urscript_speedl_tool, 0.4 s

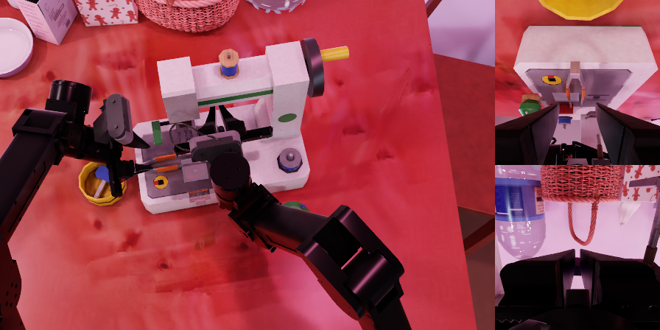R -56 948 488, -19 4 98, -98 3 -19, 5. L -185 1000 405, 63 77 12, -19 0 98, 42. Camera 1106, 0 93 36, 100 0 0

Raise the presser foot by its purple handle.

speedl(in_tool([0.060, 0.004, -0.019, 0.00, -0.01, 0.01]), a=5) # right
rq_move(241) # right
speedl(in_tool([0.000, 0.000, 0.000, 0.00, 0.00, 0.00]), a=5) # left
rq_move(132) # left
